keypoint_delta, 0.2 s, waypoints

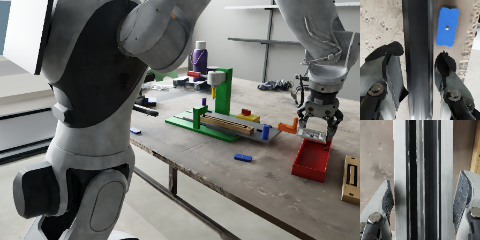R 376 298 677, 14 96 26, 85 2 -53, 60. L -183 345 1070, 32 91 -27, -65 0 -76, 28. Camera 445, 0 36 93, 100 0 0

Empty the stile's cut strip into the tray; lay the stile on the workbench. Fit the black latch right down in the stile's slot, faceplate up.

R519474527520509451451507496 L500500500518500521482500479
